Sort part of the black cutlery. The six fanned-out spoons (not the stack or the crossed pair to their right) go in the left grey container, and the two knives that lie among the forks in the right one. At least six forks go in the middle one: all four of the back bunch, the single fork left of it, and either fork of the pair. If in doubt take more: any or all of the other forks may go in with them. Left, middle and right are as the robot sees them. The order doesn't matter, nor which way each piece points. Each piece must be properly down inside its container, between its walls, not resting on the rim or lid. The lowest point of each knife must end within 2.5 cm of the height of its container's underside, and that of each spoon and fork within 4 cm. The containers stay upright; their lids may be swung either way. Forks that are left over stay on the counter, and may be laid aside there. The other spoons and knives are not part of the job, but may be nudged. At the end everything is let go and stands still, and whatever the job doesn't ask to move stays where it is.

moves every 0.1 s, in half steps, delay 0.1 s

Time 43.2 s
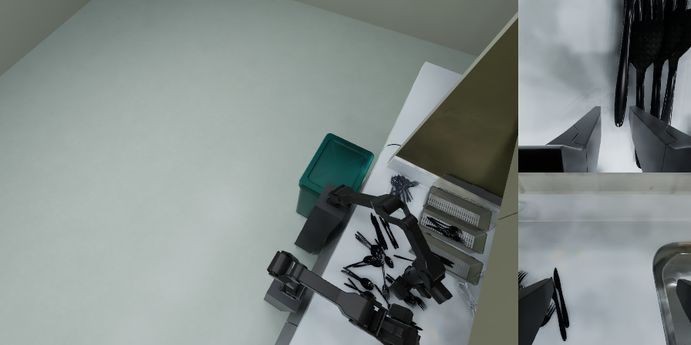C564 R609749221567563460449499414085 L651810273505600491424498435019

L500514500
L500506500
hold
hold
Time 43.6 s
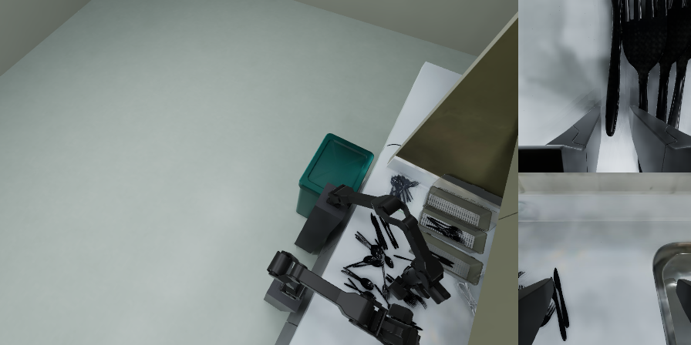C564 R609749221567563460449499414085 L651812273505600491424498435019

hold
L500502500500500500495
L500502500500500500495
L500502500500500500494
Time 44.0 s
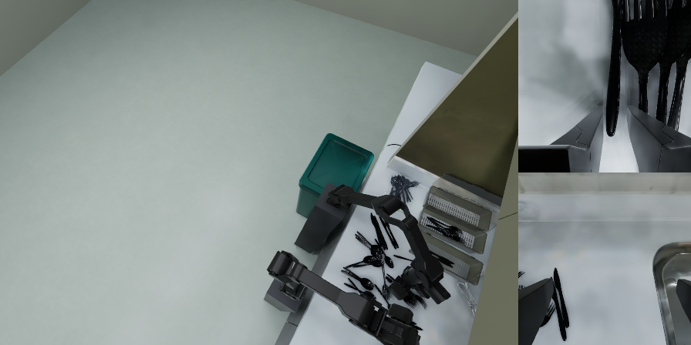C564 R609749221567563460449499414085 L651812273505599491424498435014

L500502500500500500495
L500478500500500500495
L500450500500500500495
L500430498500500498495
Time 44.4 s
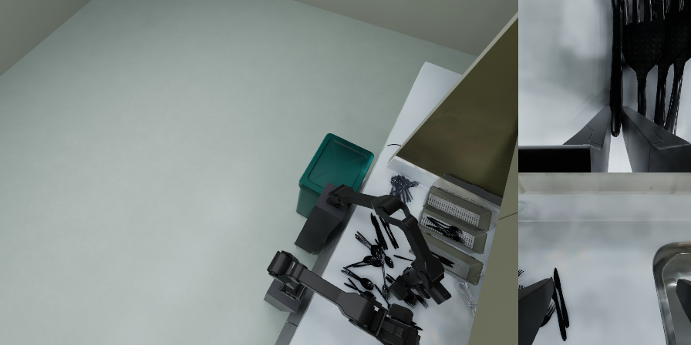C564 R609749221567563460449499414085 L651810272505599491424498435006

L500424498500500498495
L500434498500500500495
L502444500500500500495
L500472500500500500507
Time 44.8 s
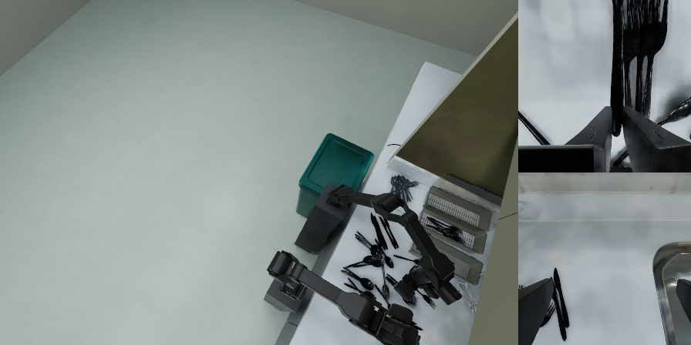C564 R609749221567563460449499414085 L651796272505600492424499435005

L500490500
hold
hold
hold
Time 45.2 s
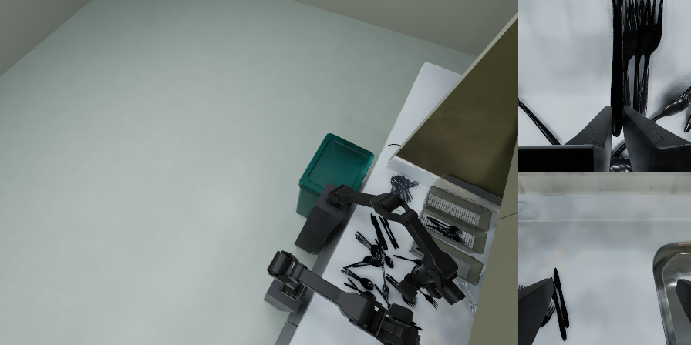C564 R609749221567563460449499414085 L651794272505600492424499435005

L528490533502492498500
L552482564505484493500
L575474592507478489500
L583470601507476489500
L587472604507476489500
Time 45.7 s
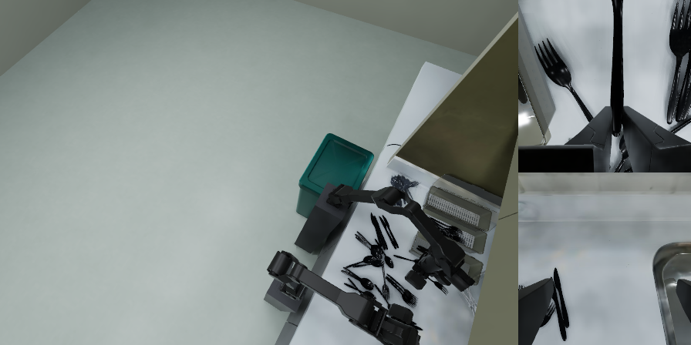C564 R609749221567563460449499414085 L663790285511599496432504427005

L587476606509476489500
L585484605509476489500
L585490605507478489500
L585498603507480489500
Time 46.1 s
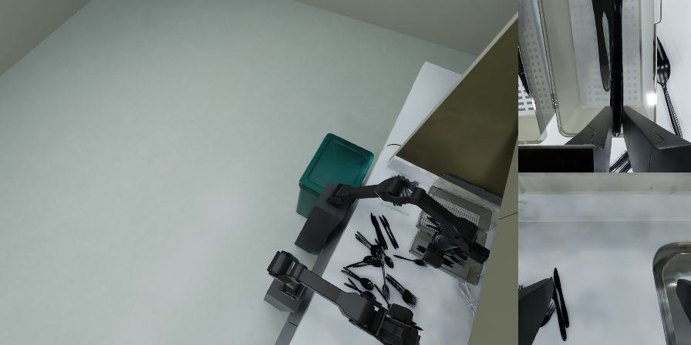C564 R609749221567563460449499414085 L680786307518598503445513417005

L585504601507480489500
L575526588505482491500
L565544573503486494500
L544566545502492498500
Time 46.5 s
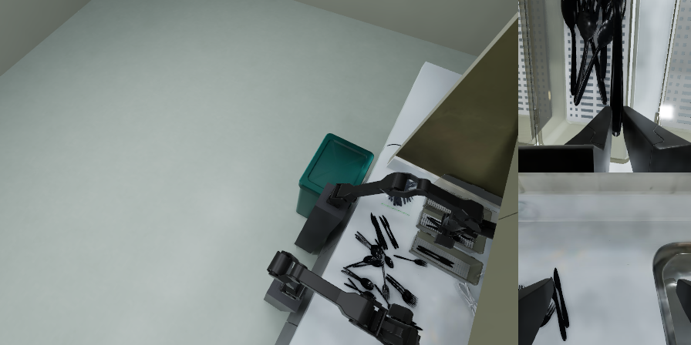C564 R609749221567563460449499414085 L696789326523597510458519411005

L527578523
L515570506
L513558507
L509532505500500500514
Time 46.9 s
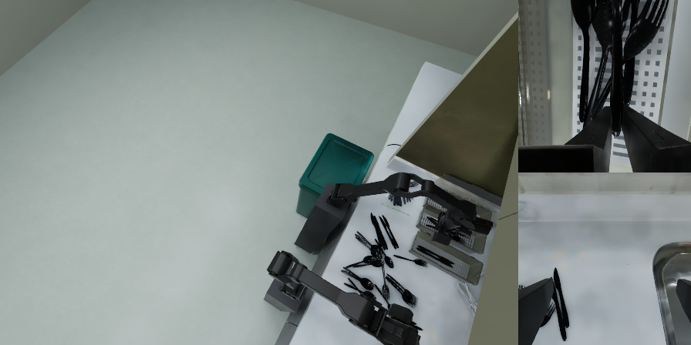C564 R609749221567563460449499414085 L702803331523597511460520411005

L502512502500500500514
L500500498500500498508
L500500500
hold
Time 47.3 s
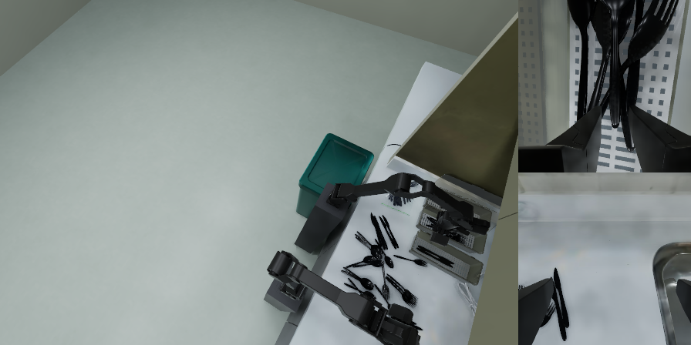C564 R609749221567563460449499414085 L702806331523597511459520411019

hold
hold
hold
hold
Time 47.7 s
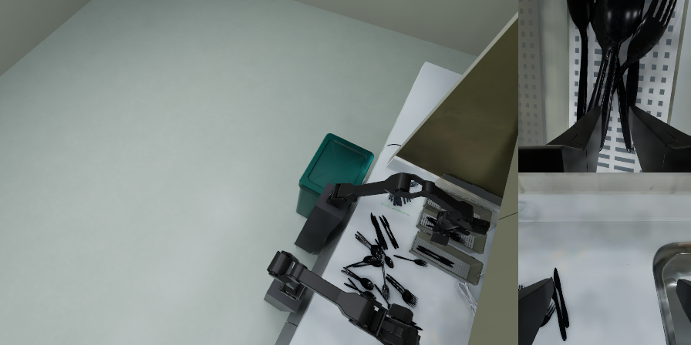C564 R609749221567563460449499414085 L702806331524597511460520411019

hold
hold
L492466497
L485434492
L508402497487504493500
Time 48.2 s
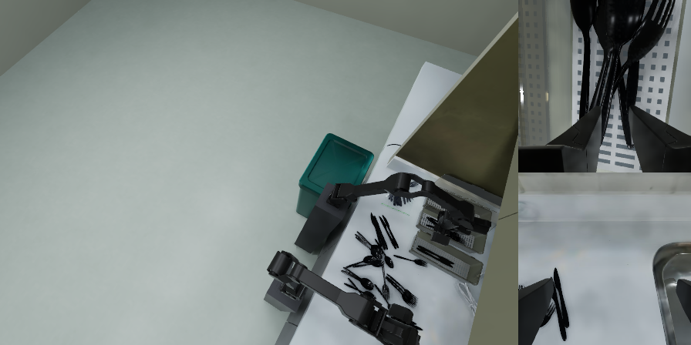C564 R609749221567563460449499414085 L702802331524597511459520411019

L527396507479508490500
L554390516468510484540
L562392517466512482540
L566410530470512481540
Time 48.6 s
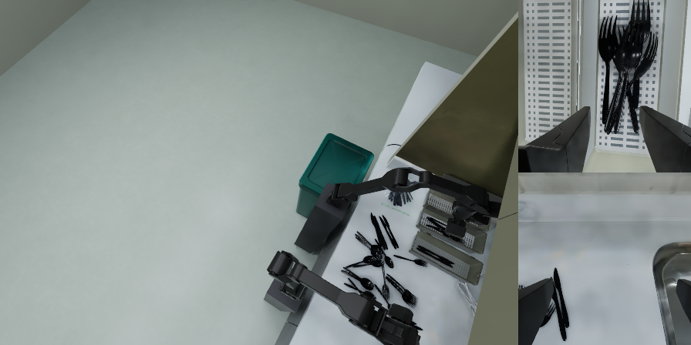C564 R609749221567563460449499414085 L709781332532595494457509410044

L562426543474510483530
L548474551486506488516
L536508552495502493500
L517550528501500506500
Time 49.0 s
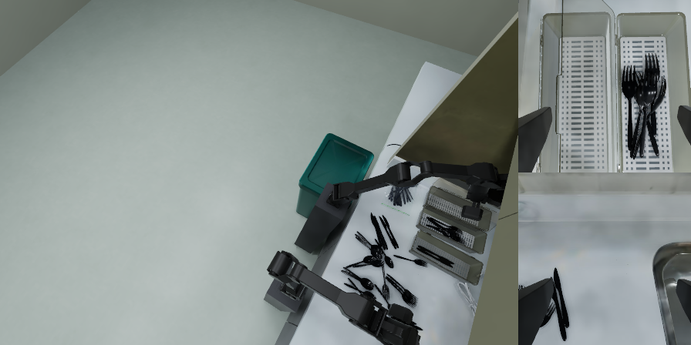C564 R609749221567563460449499414085 L720769342541589478452500412086

L505568507502500514500
L498566496502500516500
L498558498502500516500
L490514483501500508500
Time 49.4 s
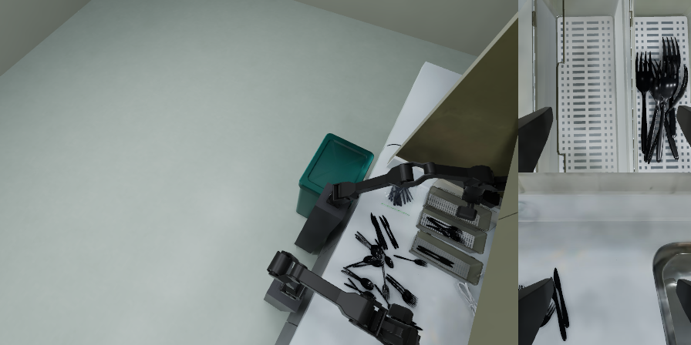C564 R609749221567563460449499414085 L721782344533592479452497412085

L480476464
L474456449
L472458447
L466480438
